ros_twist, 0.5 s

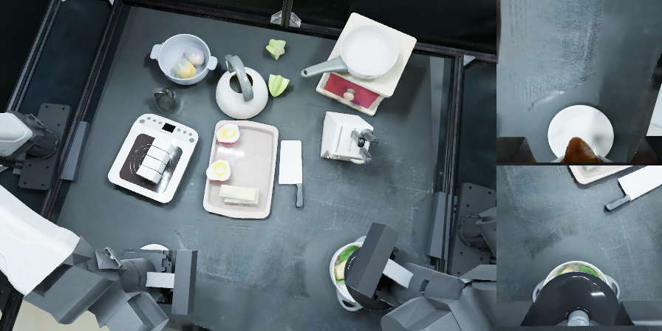R -127 -262 133, 11 34 -93, 95 -30 0, 23. L -208 167 70, 3 -18 -98, -99 -17 0, 34. Camera -114 -29 712, 23 6 -97, 20 -98 -1

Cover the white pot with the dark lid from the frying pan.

right_twist: {linear: {x: 0.002, y: 0.015, z: -0.049}, angular: {x: -0.01, y: 0.00, z: 0.01}}
right_gripper: {position: 0.018}
left_twist: {linear: {x: 0.000, y: 0.000, z: -0.072}, angular: {x: 0.00, y: 0.00, z: 0.00}}
left_gripper: {position: 0.028}
